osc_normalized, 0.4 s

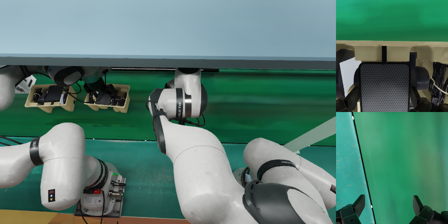R 279 -40 141, 0 0 -100, 99 -17 0, 82. L 408 384 92, 0 -1 -100, -6 -100 1, 85. Camera -106 -1 931, 46 4 -89, 4 -100 -3

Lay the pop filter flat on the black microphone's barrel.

[0.000, 0.000, 0.000, 0.000, 0.000, 0.000, -0.83, -0.005, 0.000, 0.299, 0.000, -0.001, -0.004, -1.00]
